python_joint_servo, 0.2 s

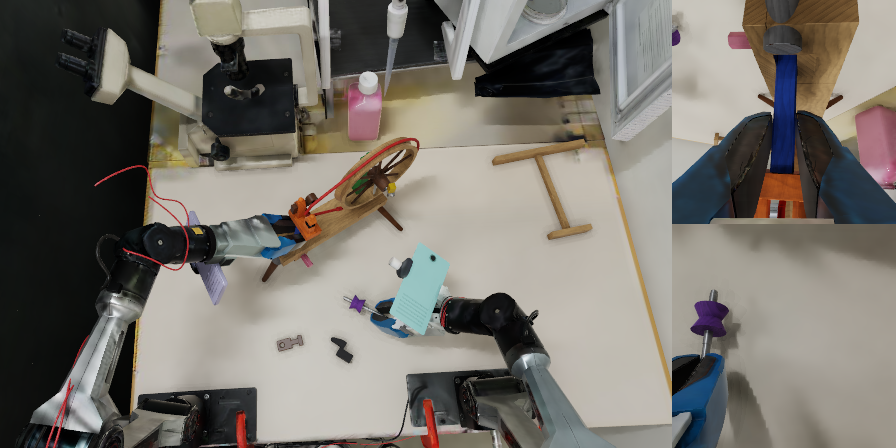R joints 2 63 -19 55 49 47, 170 -106 35, 24 64 -73, 84 -51 -17, 6. L joints -10 81 -61 -35 56 23, 317 41 156, 24 -60 -77, 90 44 -6, 16. Camera 46 -24 984, 32 -1 -95, -7 -100 -1
right.servo_j([0.027, 1.097, -0.340, 0.959, 0.864, 0.816])
right.gripper.move(0.006)
left.servo_j([-0.170, 1.421, -1.073, -0.605, 0.984, 0.400])
left.gripper.move(0.016)

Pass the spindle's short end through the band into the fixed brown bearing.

right.servo_j([0.167, 1.027, -0.574, 0.744, 0.923, 1.288])
right.gripper.move(0.000)
left.gripper.move(0.000)
